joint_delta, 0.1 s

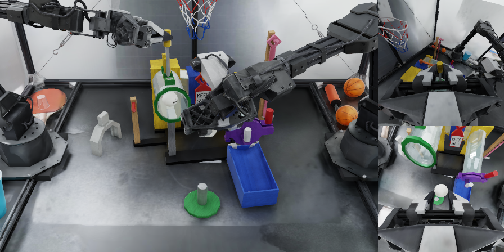R joints 31 20 -13 -35 91 104, -117 -29 201, 54 18 -82, 32 -95 0, 38. L joints -10 -28 33 63 35 -81, 45 73 354, 38 -87 -32, -87 -45 19, 16. Camera -830 7 729, 81 1 -59, 1 -100 0

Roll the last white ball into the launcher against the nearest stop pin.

R502574376421555472493 L498499496502498507484
